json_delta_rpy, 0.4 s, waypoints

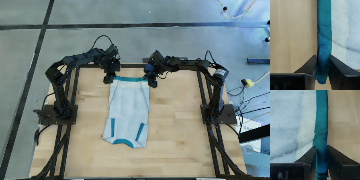R 234 -43 75, 1 62 -79, 100 -5 -3, 12. L 251 166 71, -4 -31 -95, -100 5 3, 13. Camera -298 38 1049, 41 -1 -91, -1 -100 1

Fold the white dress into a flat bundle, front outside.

{"right": {"position": {"x": -15.2, "y": 1.7, "z": 22.2}, "rotation": {"roll": 0.5, "pitch": 0.1, "yaw": 0.3}, "grip": 0.00}, "left": {"position": {"x": -15.4, "y": 0.7, "z": 22.8}, "rotation": {"roll": -0.4, "pitch": 0.1, "yaw": 0.5}, "grip": 0.00}}
